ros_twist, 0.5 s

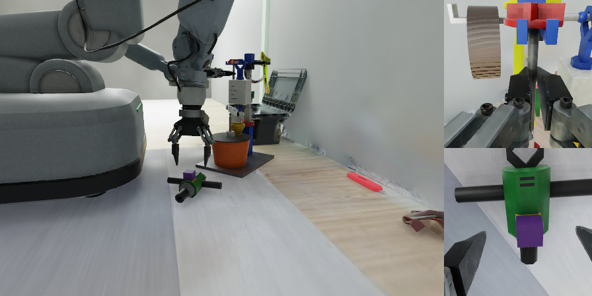R 177 -207 87, -6 -12 -99, 88 -47 1, 81. L 381 126 322, 71 -71 -2, -71 -71 0, 8. Camera 107 -903 331, 21 94 -27, 98 -22 0

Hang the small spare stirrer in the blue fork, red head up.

right_twist: {linear: {x: -0.003, y: -0.010, z: -0.053}, angular: {x: 0.00, y: 0.00, z: 0.00}}
right_gripper: {position: 0.081}
left_twist: {linear: {x: 0.000, y: 0.000, z: 0.001}, angular: {x: 0.00, y: 0.00, z: 0.00}}
left_gripper: {position: 0.027}
